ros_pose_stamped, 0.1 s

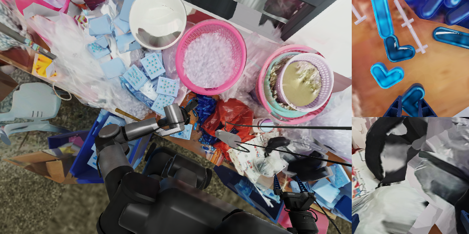R 236 -427 153, 76 27 -60, 35 -94 2, 101. L 314 188 28, 24 -9 -97, -37 -93 -1, 14. Camera 228 191 993, 6 3 -100, 43 -90 0
right_pose: {position: {x: 0.2364, y: -0.4266, z: 0.1531}, orientation: {x: -0.879, y: -0.163, z: -0.443, w: 0.071}}
right_gripper: {position: 0.1010}
left_pose: {position: {x: 0.3143, y: 0.1881, z: 0.0284}, orientation: {x: 0.975, y: -0.185, z: 0.125, w: 0.021}}
left_gripper: {position: 0.0144}

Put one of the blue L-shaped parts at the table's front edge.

left_pose: {position: {x: 0.3151, y: 0.1873, z: 0.0430}, orientation: {x: 0.974, y: -0.185, z: 0.126, w: 0.023}}
left_gripper: {position: 0.0000}
